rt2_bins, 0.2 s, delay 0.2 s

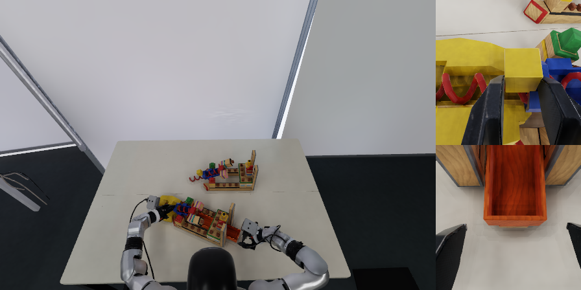R 268 -128 59, 30 64 -71, 90 -43 0, 73. L 406 194 82, 66 -59 -47, -41 -80 42, 24. Camera -64 -9 1015, 67 -3 -74, -4 -100 0

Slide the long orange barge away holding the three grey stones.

0 128 128 128 128 128 128 31 128 128 128 128 126 128 227
